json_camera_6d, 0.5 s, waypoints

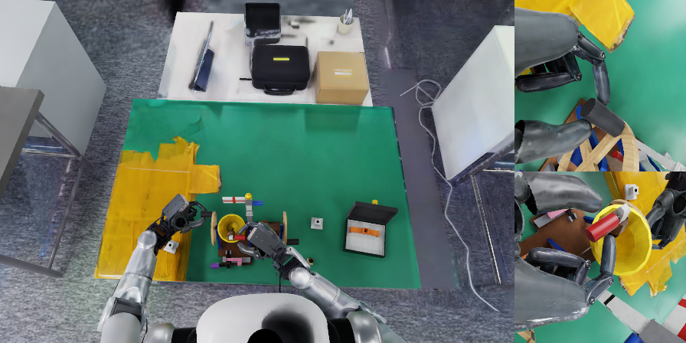R -53 209 1109, -94 16 31, 0 -88 48, 26, tips 70 133 65, 40 131 142, 26 99 68, 2 107 71, -20 113 68. L -185 152 1227, 98 10 18, 0 87 -49, 19, tips 47 -127 83, 6 -127 145, -8 -97 68, -29 -99 69, -49 -98 67. Camera 1326, 1 -41 -91
{"right": {"position": [-0.053, 0.209, 1.109], "rotation": [-0.347, -0.450, -0.823, 0.003, -0.878, 0.479], "gripper": 0.026, "thumb": [0.070, 0.133, 0.065], "index": [0.040, 0.131, 0.142], "middle": [0.026, 0.099, 0.068], "ring": [0.002, 0.107, 0.071], "little": [-0.020, 0.113, 0.068]}, "left": {"position": [-0.185, 0.152, 1.227], "rotation": [0.211, -0.480, -0.852, 0.002, 0.872, -0.490], "gripper": 0.019, "thumb": [0.047, -0.127, 0.083], "index": [0.006, -0.127, 0.145], "middle": [-0.008, -0.097, 0.068], "ring": [-0.029, -0.099, 0.069], "little": [-0.049, -0.098, 0.067]}}

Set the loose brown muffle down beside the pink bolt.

{"right": {"position": [0.028, 0.230, 1.092], "rotation": [-0.542, -0.163, -0.825, -0.155, -0.945, 0.289], "gripper": 0.041, "thumb": [0.074, 0.130, 0.069], "index": [0.041, 0.135, 0.144], "middle": [0.026, 0.099, 0.068], "ring": [0.002, 0.107, 0.071], "little": [-0.020, 0.113, 0.068]}, "left": {"position": [-0.186, 0.151, 1.227], "rotation": [0.220, -0.475, -0.852, 0.003, 0.874, -0.486], "gripper": 0.000, "thumb": [0.048, -0.126, 0.084], "index": [0.007, -0.126, 0.145], "middle": [-0.008, -0.097, 0.068], "ring": [-0.029, -0.099, 0.069], "little": [-0.049, -0.098, 0.067]}}
